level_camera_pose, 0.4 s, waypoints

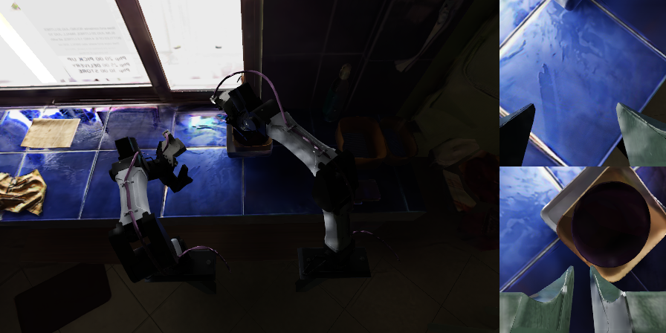R -29 787 571, -35 79 50, 62 -21 75, 16. L -235 829 442, 62 58 52, 65 -1 -76, 85. Camera 983, -1 88 48, 100 1 0
R493697393465579550562479575016 L441707361562558552565499424085

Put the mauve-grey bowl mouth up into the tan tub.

done
